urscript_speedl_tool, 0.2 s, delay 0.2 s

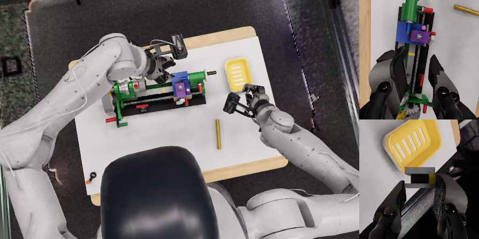R 260 1225 291, -18 72 67, 23 -63 74, 34. L -29 1041 305, 51 85 10, 31 -8 -95, 22. Camera 1361, 0 99 15, 100 0 0

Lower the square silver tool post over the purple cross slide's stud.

speedl(in_tool([0.110, 0.030, -0.015, 0.04, -0.04, -0.71]), a=5) # right
rq_move(255) # right
speedl(in_tool([0.000, 0.000, 0.000, 0.00, 0.00, 0.00]), a=5) # left
rq_move(209) # left
